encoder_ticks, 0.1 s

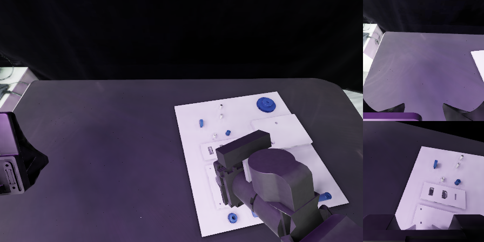R joints 24 81 39 -1 2 2, 325 -112 52, 70 26 -67, 35 -94 0, 29. L joints 1 71 71 -42 -1 1, 332 256 214, 74 2 -68, 1 -100 -2, 73. Camera 215 6 491, 55 -5 -84, -8 -100 1
2321,2967,2497,2037,2074,2076,29,2054,2861,2854,1572,2038,2057,73

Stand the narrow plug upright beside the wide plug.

2297,3072,2635,2035,2100,2096,29,2054,2861,2854,1572,2038,2057,74
